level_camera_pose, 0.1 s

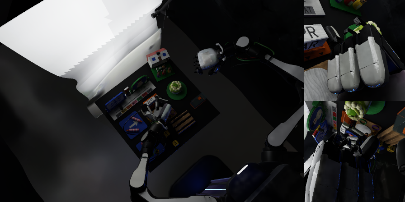R 266 1231 505, -3 79 -62, 100 0 -5, 24, tips 40 96 67, 43 46 72, 23 74 5, 38 72 -9, 49 71 -26. L -10 1338 388, -46 71 54, 78 4 62, 62, tips 31 -116 77, 32 -28 80, 17 -76 7, 31 -76 -4, 42 -79 -24. Camera 1392, 0 96 28, 100 0 0
R567808376497579438600500495024t500500500i500500500m500500500r500500500l500500500 L498835347454571554578504562062t500500500i500500500m500500500r500500500l500500500

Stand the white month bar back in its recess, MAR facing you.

R567808376497579438600500495028 L499836349454570554578504562049
